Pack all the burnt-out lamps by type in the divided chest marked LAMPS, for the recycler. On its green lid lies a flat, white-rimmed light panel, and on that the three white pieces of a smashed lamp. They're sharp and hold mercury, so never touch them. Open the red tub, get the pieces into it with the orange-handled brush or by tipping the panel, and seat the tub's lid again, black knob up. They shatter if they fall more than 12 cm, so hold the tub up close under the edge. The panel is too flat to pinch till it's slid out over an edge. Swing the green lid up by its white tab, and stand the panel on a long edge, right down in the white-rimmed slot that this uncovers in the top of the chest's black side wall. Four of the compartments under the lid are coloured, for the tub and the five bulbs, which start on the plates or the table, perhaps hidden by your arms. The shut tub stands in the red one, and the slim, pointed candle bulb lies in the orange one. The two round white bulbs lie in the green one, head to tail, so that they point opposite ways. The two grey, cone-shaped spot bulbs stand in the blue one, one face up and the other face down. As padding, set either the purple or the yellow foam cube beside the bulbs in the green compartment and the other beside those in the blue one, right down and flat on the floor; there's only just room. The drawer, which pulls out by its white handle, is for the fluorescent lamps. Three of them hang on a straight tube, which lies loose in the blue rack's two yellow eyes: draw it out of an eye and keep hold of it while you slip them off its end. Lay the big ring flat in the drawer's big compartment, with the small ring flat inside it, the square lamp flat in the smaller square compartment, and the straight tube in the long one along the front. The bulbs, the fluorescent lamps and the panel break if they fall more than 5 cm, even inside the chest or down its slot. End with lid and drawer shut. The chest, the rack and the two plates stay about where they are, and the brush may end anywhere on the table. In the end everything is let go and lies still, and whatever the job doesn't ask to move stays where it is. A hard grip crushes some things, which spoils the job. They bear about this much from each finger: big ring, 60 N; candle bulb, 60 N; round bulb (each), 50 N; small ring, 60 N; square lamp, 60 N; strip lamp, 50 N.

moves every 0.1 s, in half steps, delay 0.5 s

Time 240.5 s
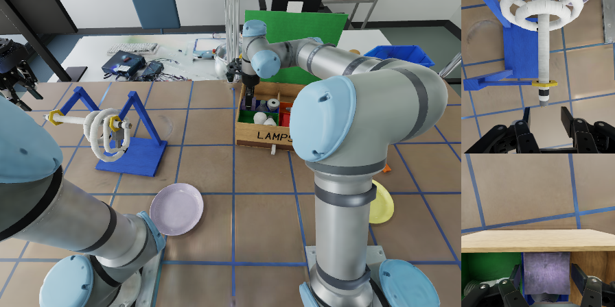C557 R517660419500600500516500599074 L352603364500600500485500401046

R527374448502480500506
R529372447502480500506
R521408462502486500505
R516436474502490500500
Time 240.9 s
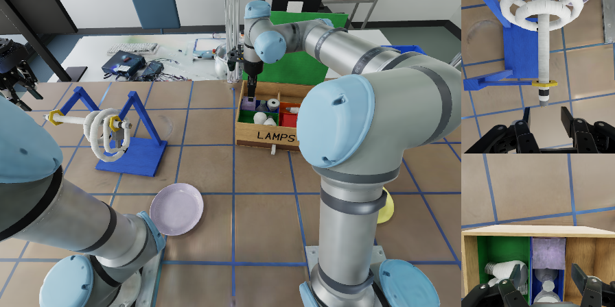C557 R519644416500600499512501599074 L352603364500600500485500401046

R510460486500494500500
R504478492
R502486496
R500490498
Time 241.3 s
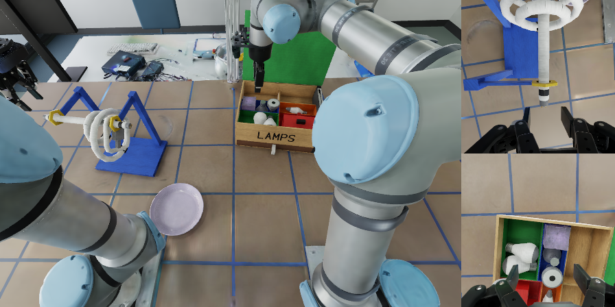C557 R523628409500600499502501600080 L352603364500600500485500401046

R500492500
R500496500
hold
hold
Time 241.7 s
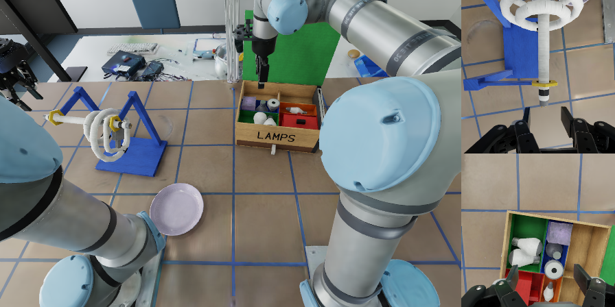C557 R524622407500600499499501600080 L352603364500600500485500401046

hold
hold
R526512512
R597538532
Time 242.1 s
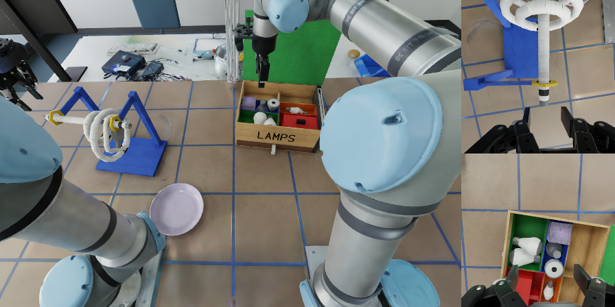C557 R524621407500600499499501600080 L352603364500600500485500401046

R699576557
R687572551
R775602553
R719580534
R796606523
R732582510
R796604489
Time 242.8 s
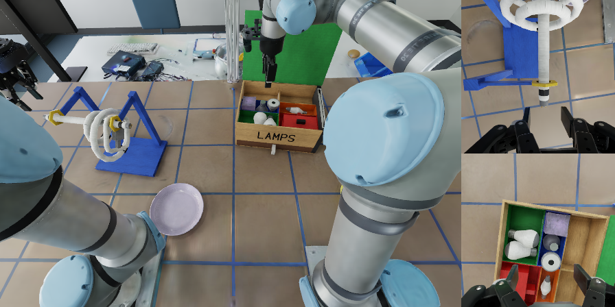C557 R534625410500600500499500600080 L352603364500600500485500401046

R728580484
R769594463
R701572467
R711576450
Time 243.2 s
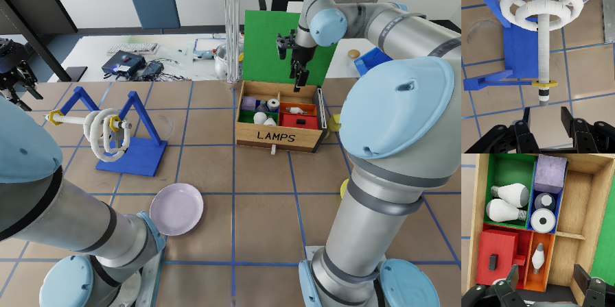C557 R564636416500600499499501600080 L352603364500600500485500401046

R677564451
R629548460
R584530473
R544518483
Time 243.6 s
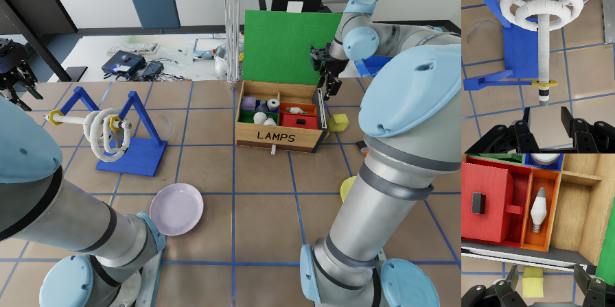C557 R595646414500600499499501600080 L352603364500600500485500401046

R522508492
R510504496
R504502498
hold
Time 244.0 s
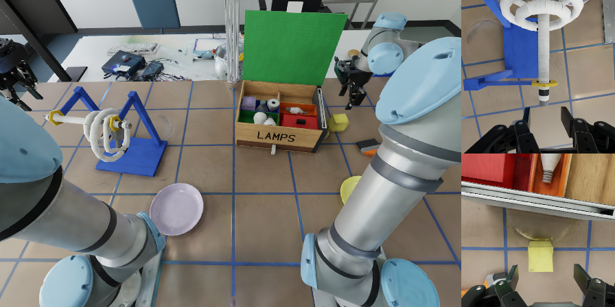C557 R617654409500600499499501600080 L352603364500600500485500401046

hold
hold
hold
hold
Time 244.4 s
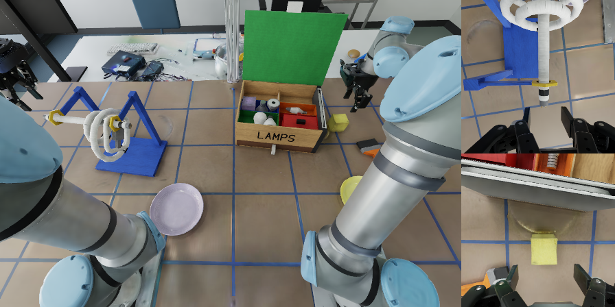C557 R621655408500600499499501600080 L352603364500600500485500401046

R498502500500506500500
R498504500500516500500
R500508500500526500500
R500512502500538500500
R500514502500548500500
R502518502500558500500
R502522502500566500500
R502524502500574500500
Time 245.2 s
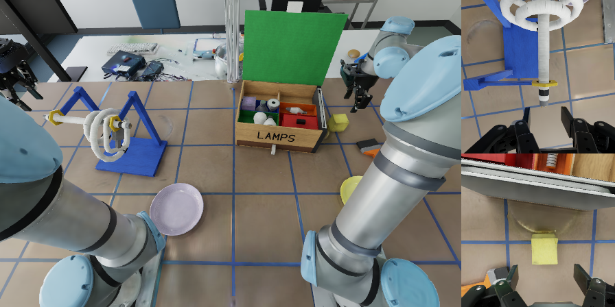C557 R621656408500600499500501600080 L352603364500600500485500401046

R502526502500580500500
R502528500500584500500
R502528500500588500500
R502530500500590500500
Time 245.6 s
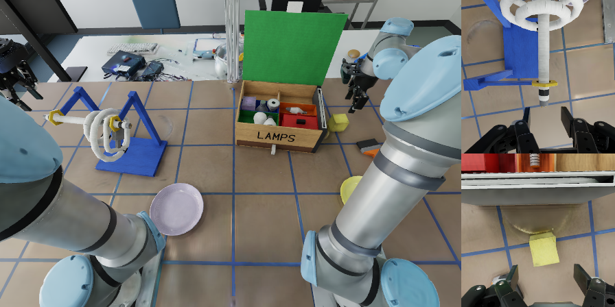C557 R621657408500600500520500598080 L352603364500600500485500401046

R504530500500592500500
R504530502500592500500
R504530502500590500500
R502528500500588500500
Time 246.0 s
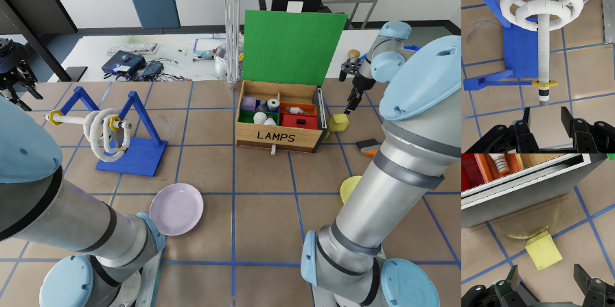C557 R621659408500600500550500587080 L352603364500600500485500401046

R502526500500584500500
R502526500500578500500
R502524500498572500500
R502522500498564500500
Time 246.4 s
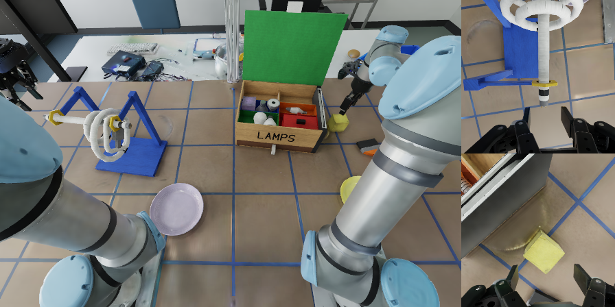C557 R621662408500600500578500562080 L352603364500600500485500401046

R502518500498554500500
R502516500500544500500
R502512500500532500500
R502510500500520500500
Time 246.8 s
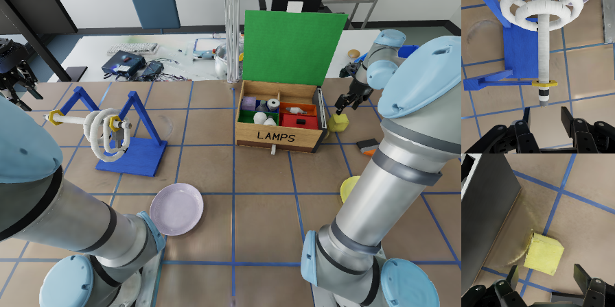C557 R622665408500600500595500531080 L352603364500600500485500401046

R502508498500512500500
R502506498
R502504498
hold
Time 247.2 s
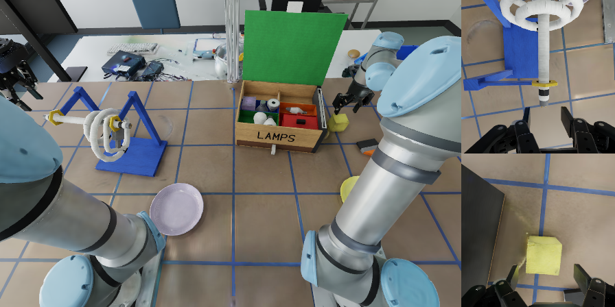C557 R622667408500600500600500508080 L352603364500600500485500401046

hold
hold
hold
R500502500500496500500
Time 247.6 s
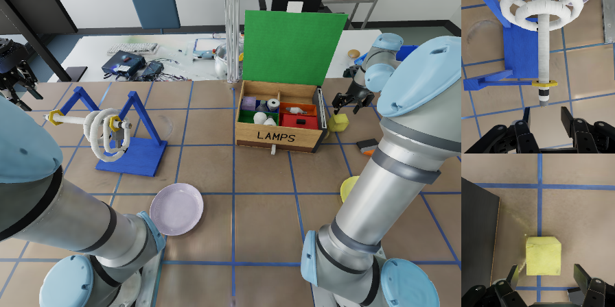C557 R622668408500600500600500501080 L352603364500600500485500401046

R500500502500492500500
R500500502500484500500
R500500500500474500500
R500498500500462500500
R500498502500452500500
R500498502500442500500
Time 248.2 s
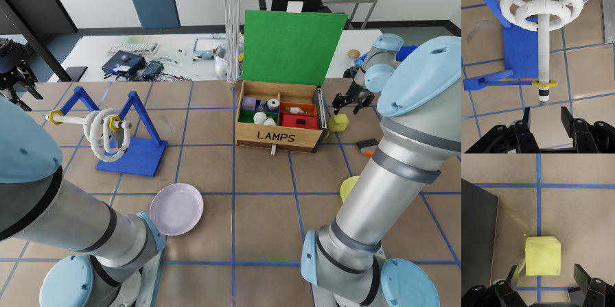C557 R622668408500600500600500501080 L352603364500600500485500401046

R500498500500434500500
R500498500500428500500
R500498502500422500500
R500498502500416500500
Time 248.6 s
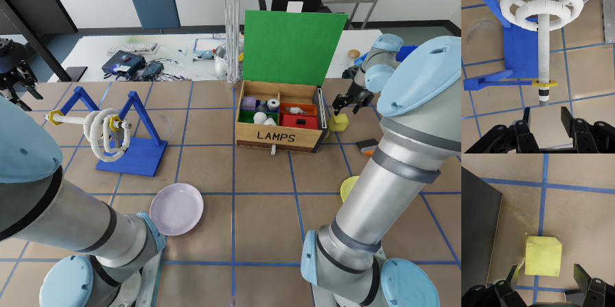C557 R622668408500600500599500511080 L352603364500600500485500401046

R498498502500412500500
R498498502500410500500
R500498502500408500500
R500498500500408500500
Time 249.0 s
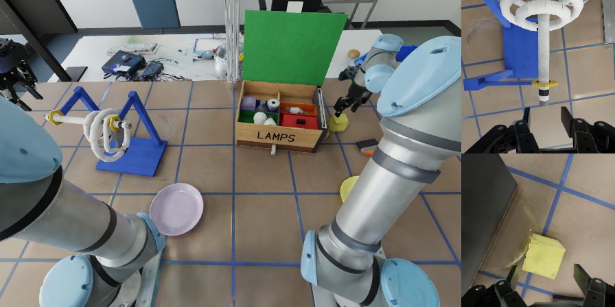C557 R622668408500600500595500532080 L352603364500600500485500401046

R500496500500410500500
R500496500500412500500
R498496500500418500500
R498496500500422500500
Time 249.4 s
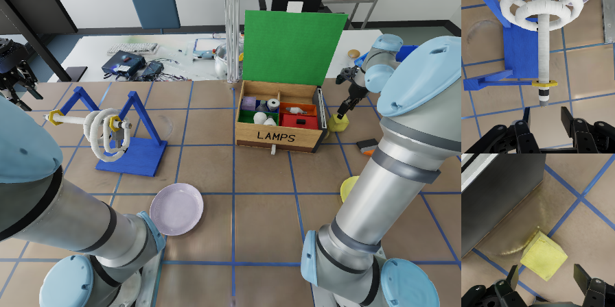C557 R622668408500600500575500567080 L352603364500600500485500401046

R498496502500430500500
R500496502500438500500
R500496502500446500500
R500496502500456500500
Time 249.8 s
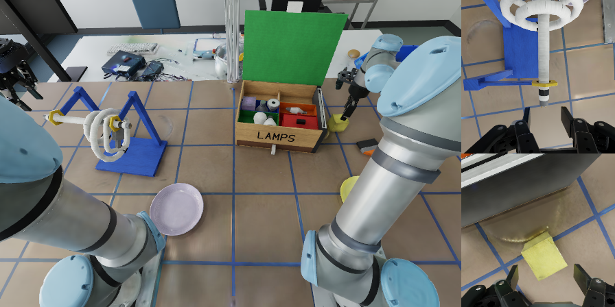C557 R622668408500600500545500589080 L352603364500600500485500401046

R500496502500468500500
R500498502500480500500
R500498500500490500500
hold
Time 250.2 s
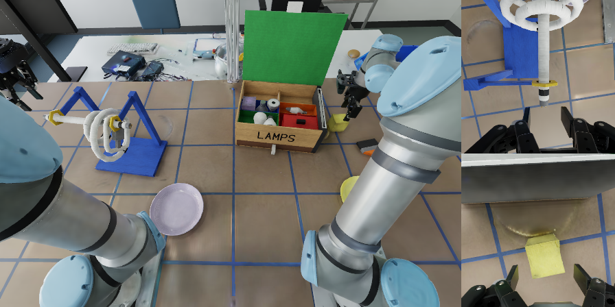C557 R622668408500600500516500599080 L352603364500600500485500401046

hold
hold
hold
R500498500500506500500
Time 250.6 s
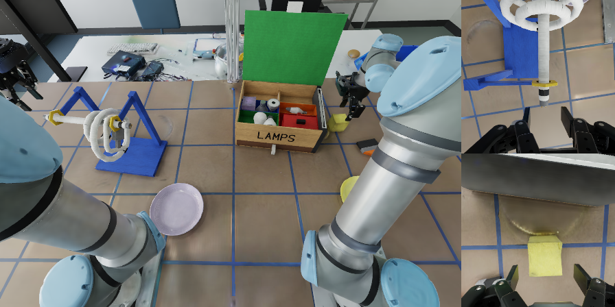C557 R622668408500600500501500600080 L352603364500600500485500401046

R500498502500514500500
R500498502500526500500
R500498502500538500500
R500498502500548500500
R500498502500558500500
R500500500500566500500
